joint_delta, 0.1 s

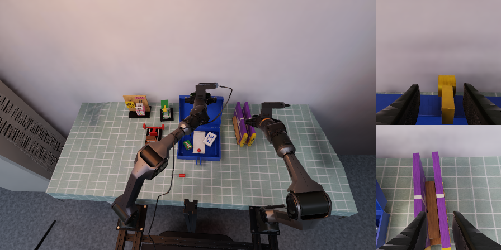R joints 6 80 -59 -11 30 15, 390 -265 234, 69 0 -73, -1 -100 -1, 23. L joints -41 125 -113 54 43 -70, 523 -9 242, 87 -1 -49, -1 -100 1, 39. Camera -126 20 1053, 50 3 -86, 2 -100 -2

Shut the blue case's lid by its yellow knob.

R500500500500500500499 L514538458477479530499
